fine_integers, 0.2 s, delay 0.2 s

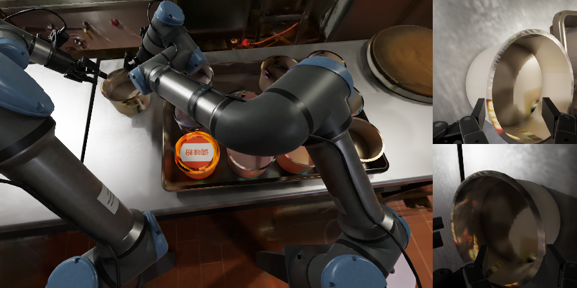R 669 295 143, 1 58 -82, 6 -82 -57, 62. L 662 440 145, 18 -55 -82, -7 -84 54, 61. Camera 78 -4 766, 44 0 -90, -1 -100 0
66891,29477,14348,-25282,-709,-325,6202,66207,43988,14460,25494,-247,2624,6109

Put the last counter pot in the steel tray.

66871,29550,12699,-25276,-708,-323,6121,66219,43803,12707,25475,-267,2563,6160
